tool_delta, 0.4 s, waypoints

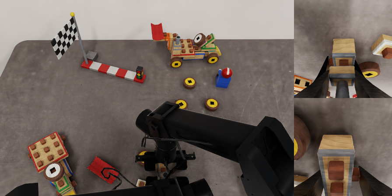R 57 696 213, 2 97 -25, 100 -1 2, 42. L 54 655 180, 1 84 55, -100 1 1, 31. Camera 714, 0 81 58, 100 0 0

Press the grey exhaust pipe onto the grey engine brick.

R499500499500498500518 L500501490499506502488
